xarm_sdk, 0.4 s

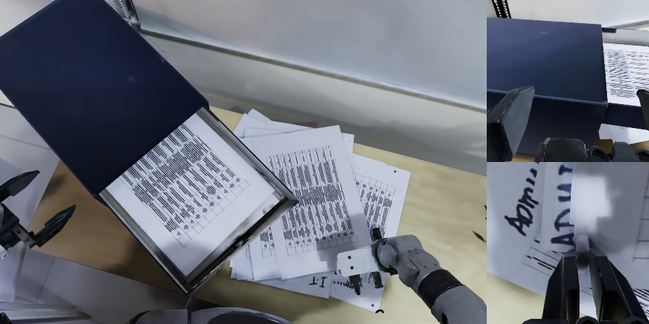R 205 -214 21, -4 14 -99, 92 39 1, 9. L 165 352 315, 84 -47 -26, -49 -87 1, 81. Camera 73 23 957, 30 7 -95, 21 -98 0
right.set_servo_cartesian([204.8, -213.8, 21.0, 179.2, -8.2, 113.3])
right.set_gripper_position(90)
left.set_servo_cartesian([165.4, 351.6, 315.0, 177.6, -74.7, -27.0])
left.set_gripper_position(848)

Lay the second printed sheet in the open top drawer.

right.set_servo_cartesian([206.9, -213.9, 38.7, 176.0, -8.3, 113.6])
right.set_gripper_position(0)
left.set_servo_cartesian([165.4, 351.5, 314.9, 177.5, -74.7, -26.8])
left.set_gripper_position(849)
